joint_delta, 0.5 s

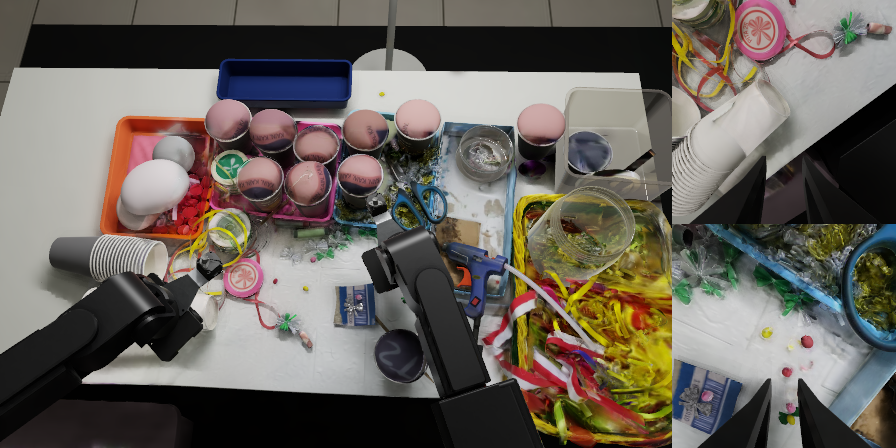R joints -42 -1 24 -50 -16 6 79, 574 -73 36, 18 8 -98, 43 -90 1, 20. L joints 64 -47 -83 92 72 3 -73, 453 230 129, 8 -7 -99, -68 -73 0, 28. Camera 308 -28 932, 35 5 -93, 4 -100 -4

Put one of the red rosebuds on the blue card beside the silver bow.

R496500505524501504480501 L500499498502501500500501
